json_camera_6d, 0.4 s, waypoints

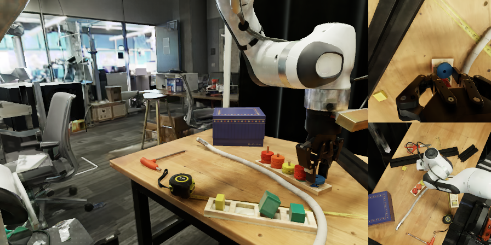R 325 131 588, 3 97 24, -90 13 -41, 36. Camera 316, -4 -97 -24
{"arm": {"position": [0.325, 0.131, 0.588], "rotation": [0.428, 0.208, -0.880, -0.903, 0.131, -0.408], "gripper": 0.036}}

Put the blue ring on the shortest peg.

{"arm": {"position": [0.325, 0.134, 0.589], "rotation": [0.427, 0.206, -0.880, -0.904, 0.130, -0.408], "gripper": 0.000}}
